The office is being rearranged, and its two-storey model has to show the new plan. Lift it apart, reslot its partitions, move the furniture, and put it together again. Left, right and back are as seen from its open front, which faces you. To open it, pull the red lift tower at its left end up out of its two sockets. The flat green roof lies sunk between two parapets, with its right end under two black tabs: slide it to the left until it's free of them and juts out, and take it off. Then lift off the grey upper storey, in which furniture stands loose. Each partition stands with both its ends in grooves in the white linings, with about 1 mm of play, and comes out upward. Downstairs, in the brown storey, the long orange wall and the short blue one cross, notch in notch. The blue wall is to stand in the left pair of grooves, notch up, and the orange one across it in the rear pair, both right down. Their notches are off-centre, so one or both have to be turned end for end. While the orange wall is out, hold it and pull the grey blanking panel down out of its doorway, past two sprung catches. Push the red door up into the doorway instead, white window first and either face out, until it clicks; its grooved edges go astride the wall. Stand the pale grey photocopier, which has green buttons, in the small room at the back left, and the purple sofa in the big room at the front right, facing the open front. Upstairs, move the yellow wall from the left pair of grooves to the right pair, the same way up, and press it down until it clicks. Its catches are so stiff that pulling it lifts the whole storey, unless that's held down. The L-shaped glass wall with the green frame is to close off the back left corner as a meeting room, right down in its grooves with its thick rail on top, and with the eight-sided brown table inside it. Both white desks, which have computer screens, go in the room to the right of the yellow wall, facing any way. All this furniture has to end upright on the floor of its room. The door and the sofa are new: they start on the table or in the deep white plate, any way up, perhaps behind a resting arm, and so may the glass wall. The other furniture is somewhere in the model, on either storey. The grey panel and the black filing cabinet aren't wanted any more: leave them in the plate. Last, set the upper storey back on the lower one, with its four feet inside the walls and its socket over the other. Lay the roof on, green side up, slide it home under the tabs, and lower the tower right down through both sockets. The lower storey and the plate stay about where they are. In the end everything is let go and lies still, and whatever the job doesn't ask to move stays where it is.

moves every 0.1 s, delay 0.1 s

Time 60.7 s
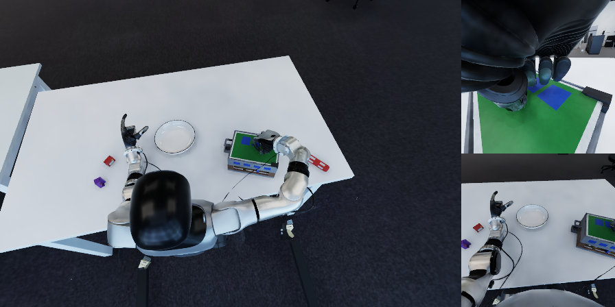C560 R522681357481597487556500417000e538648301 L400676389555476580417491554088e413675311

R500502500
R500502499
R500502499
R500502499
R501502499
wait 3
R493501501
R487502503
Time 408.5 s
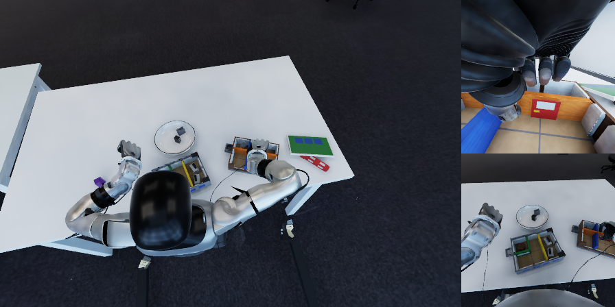C560 R519696364498599510481510402028e533636309 L396680348436576506501493600033e384662291

L467512488494479510500
L467516487493480510500
L467517486493480510500
L467517486493480510500
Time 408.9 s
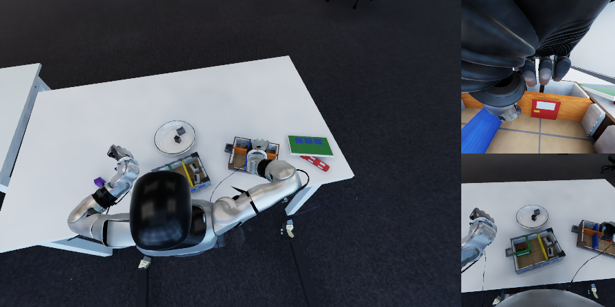C560 R519696364498599510481510402028e533636309 L387683344429569487480498598033e385663290

L467517486493479510500
L469516486494480509500
L473514487494483508500
L478512489495486507500
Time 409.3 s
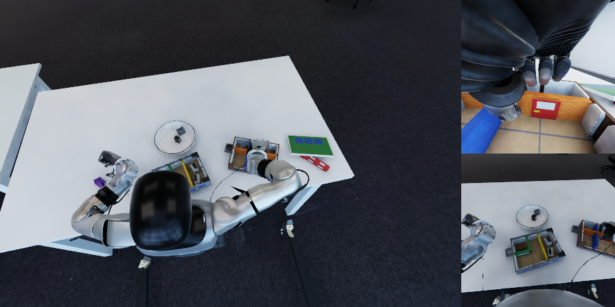C560 R519696364498599510481510402028e533636309 L376689340428560466458502591033e386665290

L486508493497492505500
L489506495498494504500
L490506495498494504500
L489507495497494504500
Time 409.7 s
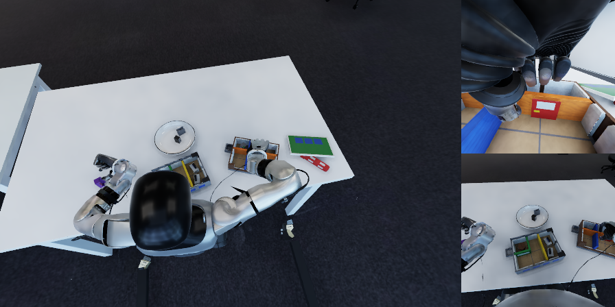C560 R519696364498599510481510402028e533636309 L371691338430555456448503586033e387666291

L491506496498495504500e500496505
L492504496498495503500e499495505
L492506495498495503500
L492507494497495502500
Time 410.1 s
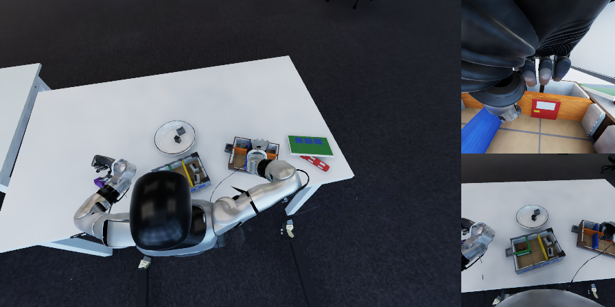C560 R519696364498599510481510402028e533636309 L368693337430552451443502582033e387666292

L493505496498496502500
L496503498499498502500
L498502499
hold
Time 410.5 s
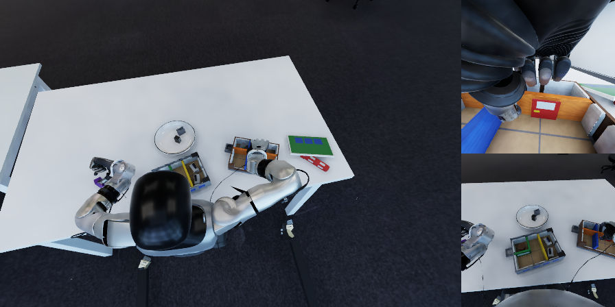C560 R519696364498599510481510402028e533636309 L366694336432550446439503579033e387666293

hold
hold
L500504500
L500508500
L500510499
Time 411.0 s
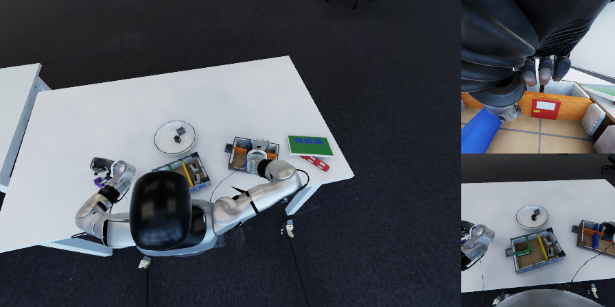C560 R519696364498599510481510402028e533636309 L366695336432550447440502580033e388667293

L500510498
L500509499
L500509499
L500508499500501502500e501498504
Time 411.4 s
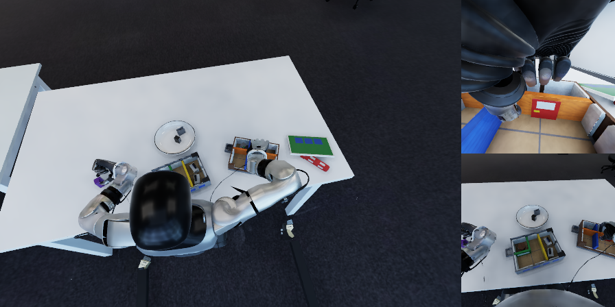C560 R519696364498599510481510402028e533636309 L366698336432550447440502580033e389669293

L500505499e499496504
L500504498
L499503497
L498501498
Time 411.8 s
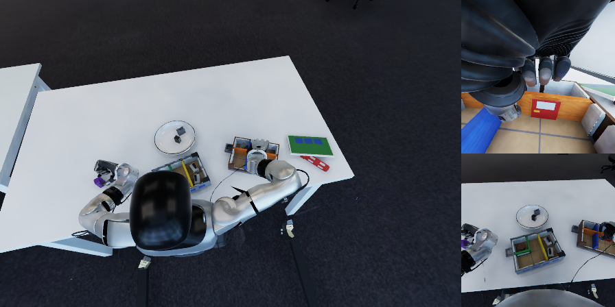C560 R519696364498599510481510402028e533636309 L367700336430549448441501581033e389668294

L498500498
L498500499
hold
L500503500
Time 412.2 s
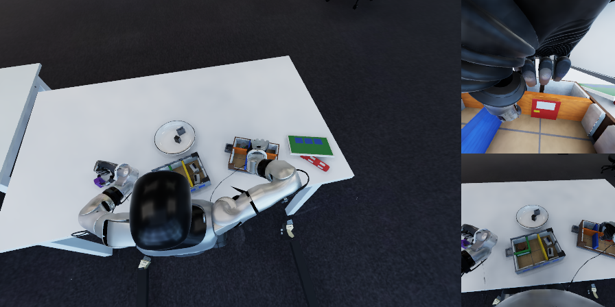C560 R519696364498599510481510402028e533636309 L366700336430549447440501580033e389668294

L500505500
L500507500
L501508500
L501508500
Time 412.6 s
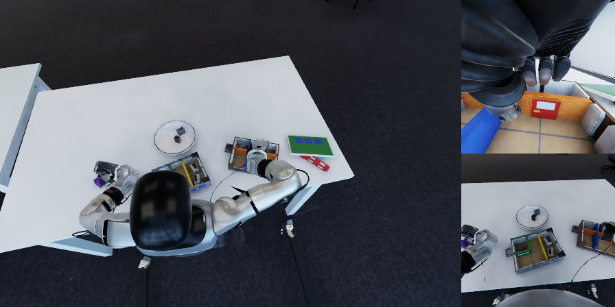C560 R519696364498599510481510402028e533636309 L366701336430549447440501580033e389669294

L501508500
L501508500e502499505
L501508500e502499506
L501509499
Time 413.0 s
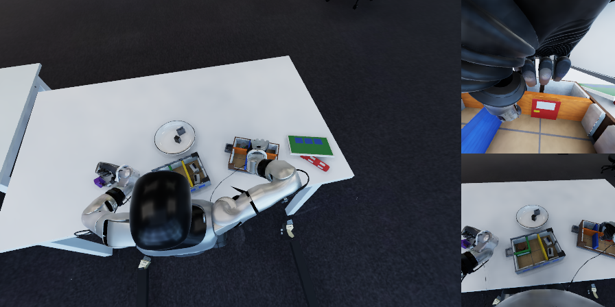C560 R519696364498599510481510402028e533636309 L366704336430549448440501580033e390670295

L500510498
L501507500
L500500500500500500500
hold
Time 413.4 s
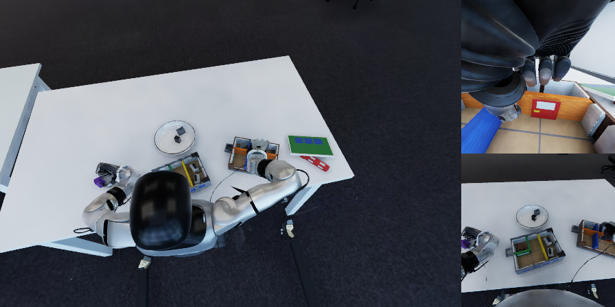C560 R519696364498599510481510402028e533636309 L366705336431549447439500579032e391669296

hold
L501502499
L500502499
L500500499
hold
L501500499500499500470
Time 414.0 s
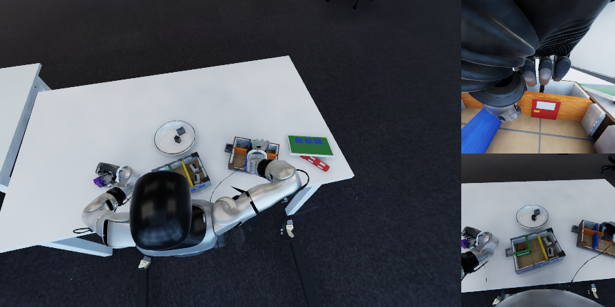C560 R519696364498599510481510402028e533636309 L366705336431549447440500580032e390669296

L500500499500499500470
L500500500500499500484
L500499501500500500484
L500499500500500500484
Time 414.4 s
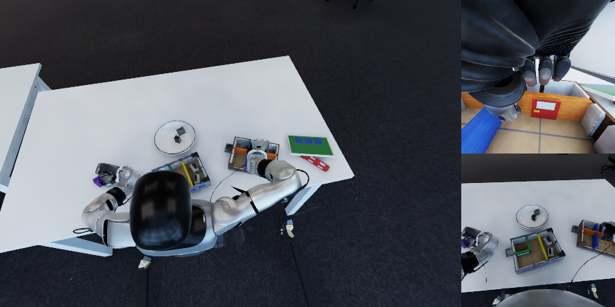C560 R519696364498599510481510402028e533636309 L366705335431549447439500579020e390669295

hold
hold
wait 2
L501488501
L502476501500501499490
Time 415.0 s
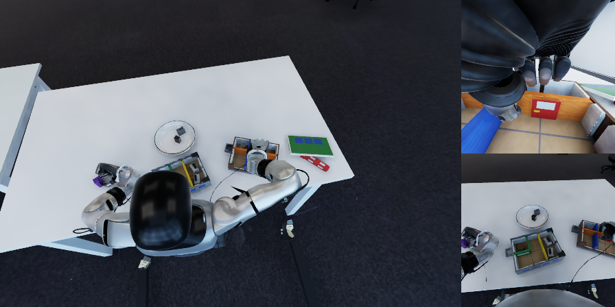C560 R519696364498599510481510402028e533636309 L366704335431549447439500579020e390669295

L516474504500504494490
L531481506500508488490
L530491506500507488490
L527492505500507489490
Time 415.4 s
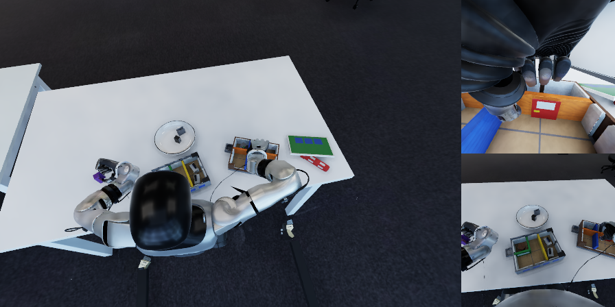C560 R519696364498599510481510402028e533636309 L371697337432554450443505582020e387664295

L527491505500506488490
L533488506500508486490
L536488506500509485490
L539489504500509484490
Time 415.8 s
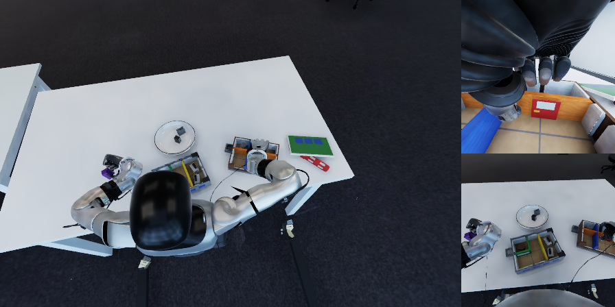C560 R519696364498599510481510402028e533636309 L382692340436564458453511587020e387660298

L539496497497508483490
L528504493495505487490
L528497499498506487490
L532490503500508486490
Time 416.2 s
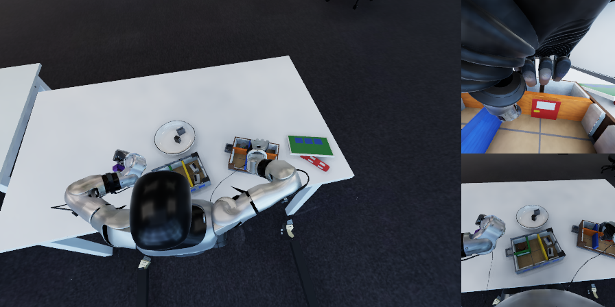C560 R519696364498599510481510402028e533636309 L394688341445575464464518592020e388648304

L530490504500508487490
L532488506501508487490e507488510
L535487508502509486490e508486512
L531491505501507488490
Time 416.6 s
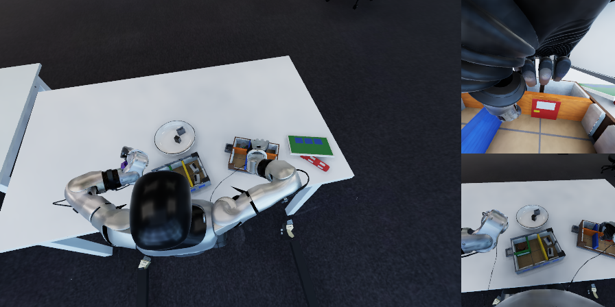C560 R519696364498599510481510402028e533636309 L404684343452582469475521595020e389646306

L531494503500507487490
L535490506501508485490
L531489507502507487490
L532488507502507486490e509489509
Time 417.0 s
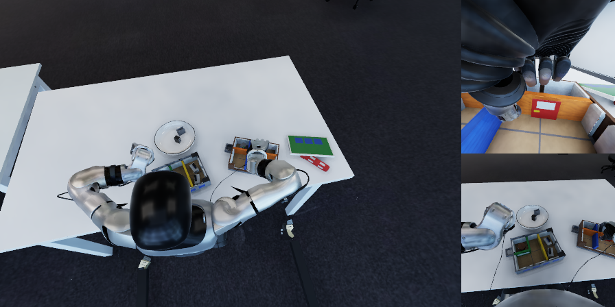C560 R519696364498599510481510402028e533636309 L416680344465590473489524596020e392643310

L535487508503508486490e510489510
L531491505501507487490
L532495505500507487490
L536490508502507485490
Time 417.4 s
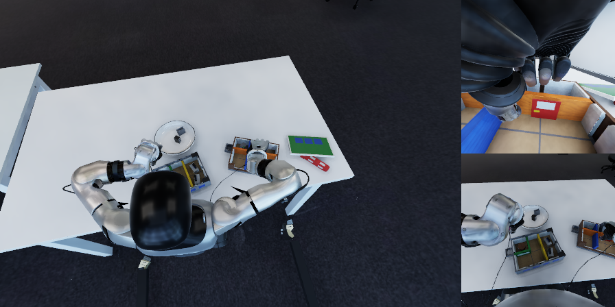C560 R519696364498599510481510402028e533636309 L426677346476594478501523597020e395642313

L532492507502507487490
L531492508502506486490e510500508
L535493508502506485490e512503509
L532494507501505487490
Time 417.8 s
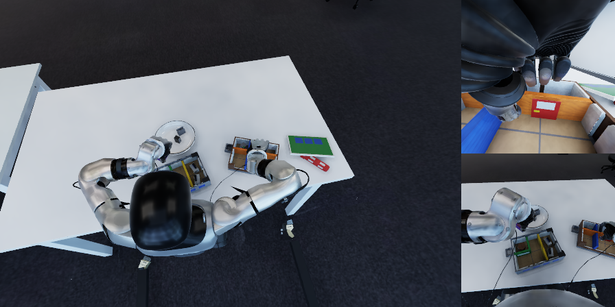C560 R519696364498599510481510402028e533636309 L438675348489598481513521597020e398644316

L533496508501505486490
L535497509502506485490
L533498508502506486490
L532499509502505486490
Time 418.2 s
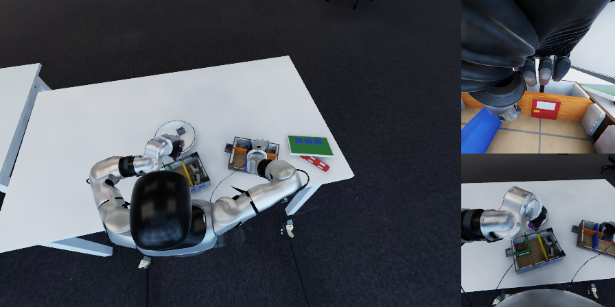C560 R519696364498599510481510402028e533636309 L450675350504598481524517596020e403648319

L535501510501505485490
L534503508501505486490
L533506509501504486490
L534510509501504486490
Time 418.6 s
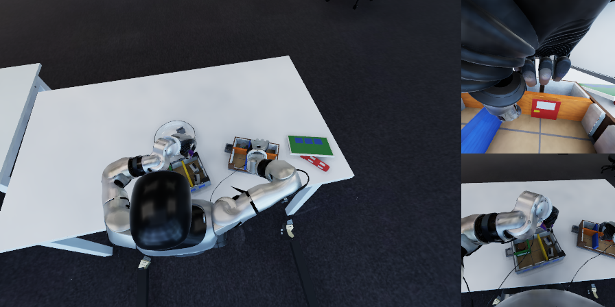C560 R519696364498599510481510402028e533636309 L460676352517597481530514594020e408653320

L536511509500505486490
L534515509500504487490
L533518509500504488490
L530520507500503489490
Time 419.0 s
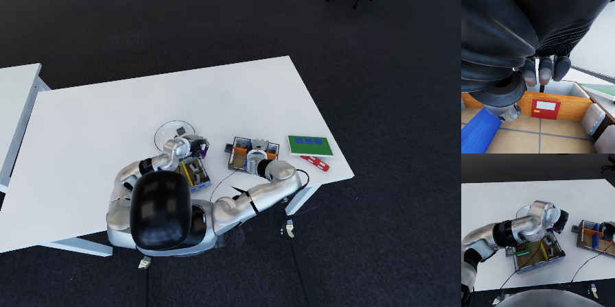C560 R519696364498599510481510402028e533636309 L471682354530593478537510592020e414660320

L521513506501502492490
L516512504501502494490
L514512503501502495490
L514513502500502495490
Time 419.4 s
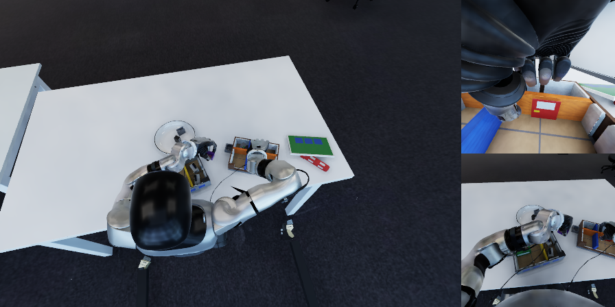C560 R519696364498599510481510402028e533636309 L478689356538590478539506592020e419666319

L513511501500502496490
L511509500500502496490
L509508499500501497490
L509507498500502497490
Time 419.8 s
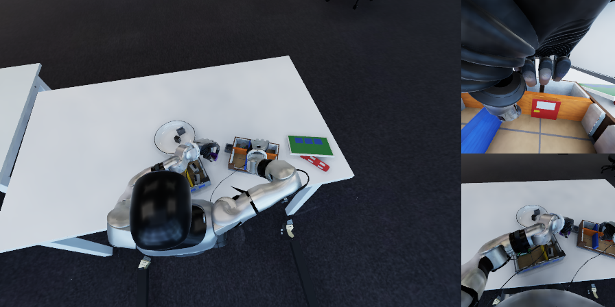C560 R519696364498599510481510402028e533636309 L480693357541588478540505592020e421668318

L510506499500502497490
L510505499500502497490
L510505498499502498490
L507503498
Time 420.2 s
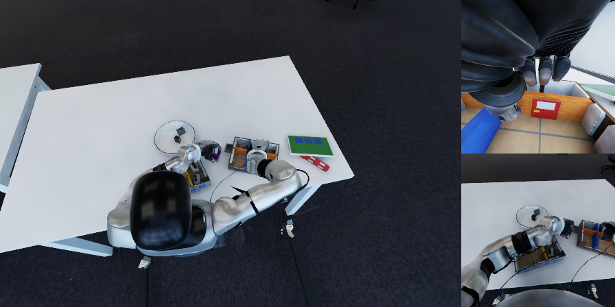C560 R519696364498599510481510402028e533636309 L482695358543588477541504591020e422669317

L506501497
L505498497
L505498497
L505498497
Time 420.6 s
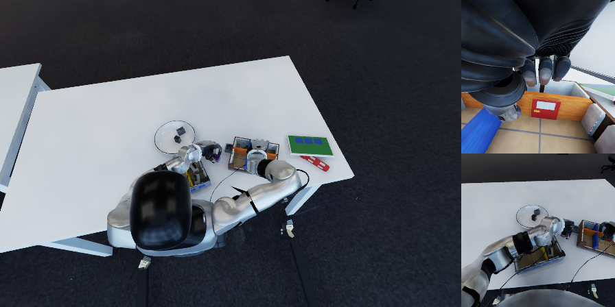C560 R519696364498599510481510402028e533636309 L482696358542587476541505591020e422669317

L505498497
L504498498
L503498499
L502499499
hold
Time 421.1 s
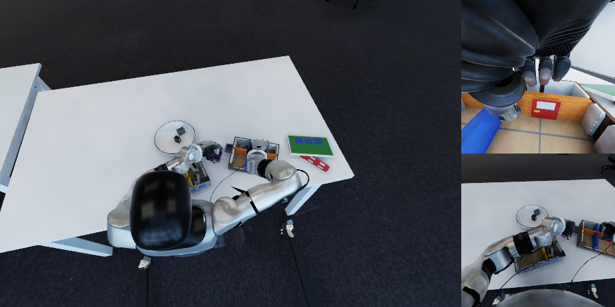C560 R519696364498599510481510402028e533636309 L483695357543587476541504591020e422669317

hold
L500502501501499499490
L500505503
L500507502
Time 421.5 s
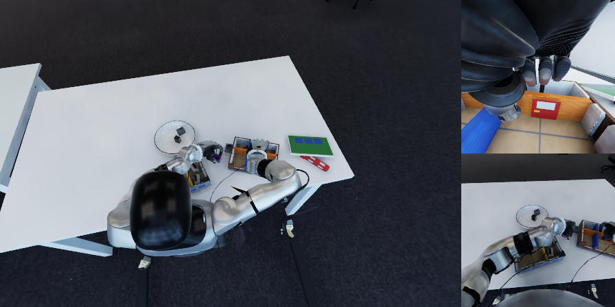C560 R519696364498599510481510402028e533636309 L484696357544587477541503591020e423670317

L500509501
L499510500
L499510500
L499510500
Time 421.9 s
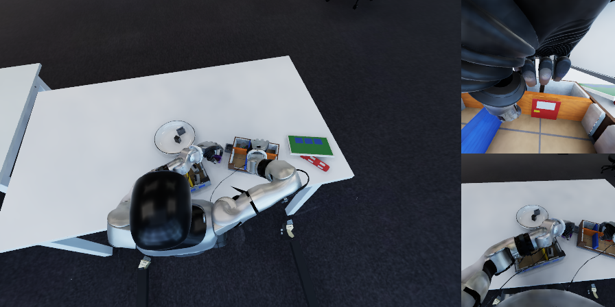C560 R519696364498599510481510402028e533636309 L484698358544587478541503591020e423670316

L499510500
L500510500
L499510500
L499510499
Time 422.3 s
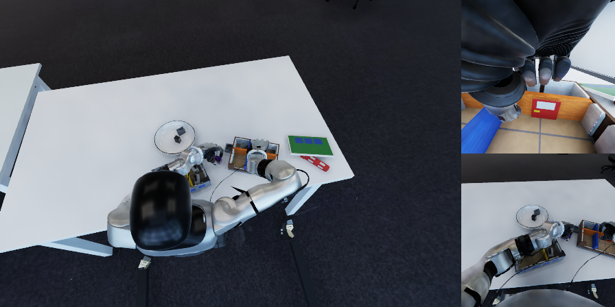C560 R519696364498599510481510402028e533636309 L484701358544587478541503591020e423671316

L499511499
L500500500500500500490
L500500500500500500490
hold
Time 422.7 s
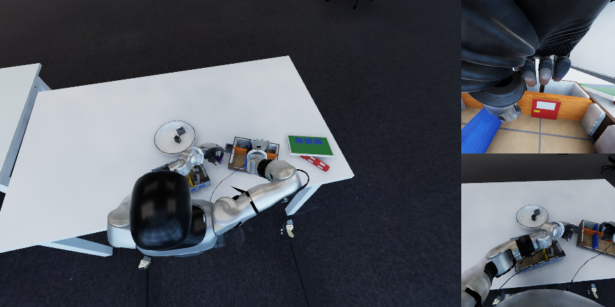C560 R519696364498599510481510402028e533636309 L484701358545587478542501591020e424672316

hold
L499501500500500500516
L499501500500500500516
L499501500500500500512
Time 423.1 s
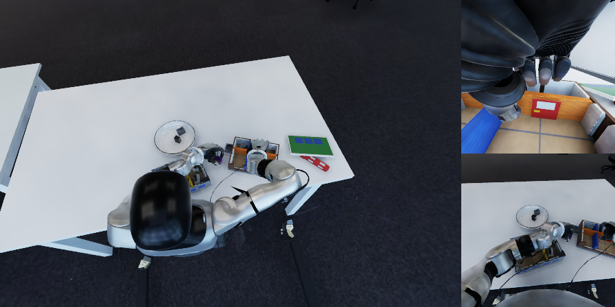C560 R519696364498599510481510402028e533636309 L484701358545587478542501591023e424672316

hold
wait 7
L500489500
L500477500
L499469501
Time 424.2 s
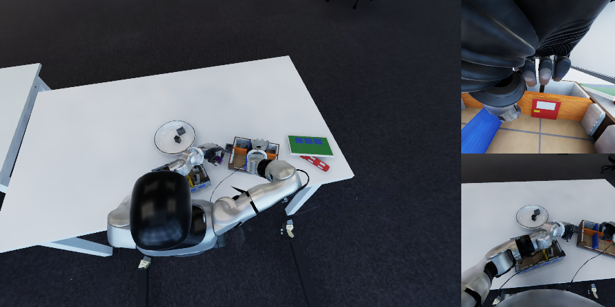C560 R519696364498599510481510402028e533636309 L485699358545586478542501591027e423671316

L498468501
L486472507501495499500
L475476512502492498500
L476483512503493498500
